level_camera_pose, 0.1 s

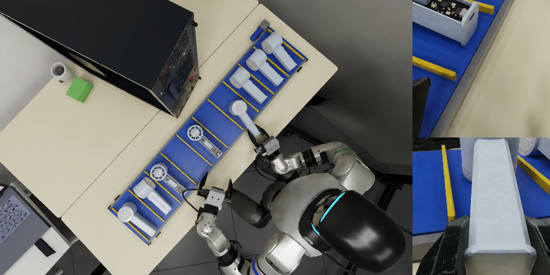R 175 833 78, -60 8 80, 80 -2 60, 29. L 44 799 -103, 25 49 84, 96 1 -29, 82. Camera 867, 0 100 6, 100 0 0
R544708269440508580580498560029 L511700224525549584596501471082

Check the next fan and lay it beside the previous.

R544704272432507573572489568016
